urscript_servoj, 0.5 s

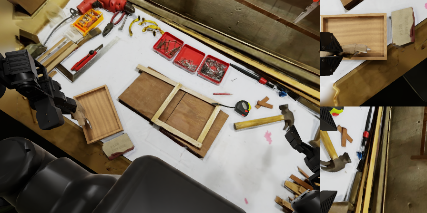R joints 5 -14 -22 -139 12 75 48, 477 -354 135, 78 19 -59, 23 -97 0, 108. L joints 100 45 92 -148 -8 -21 -78, 122 398 153, -1 2 -100, -80 61 1, 9. Camera 132 38 771, 24 14 -96, 50 -87 0
servoj([0.0807, -0.2431, -0.3794, -2.4287, 0.2011, 1.3021, 0.8320]) # right
rq_move(0) # right
servoj([1.7506, 0.7905, 1.5998, -2.5834, -0.1328, -0.3703, -1.3646]) # left
rq_move(234) # left

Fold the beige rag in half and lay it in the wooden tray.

servoj([1.7822, 1.0428, 1.4978, -2.6009, -0.2313, -0.0918, -1.3256]) # left
rq_move(255) # left
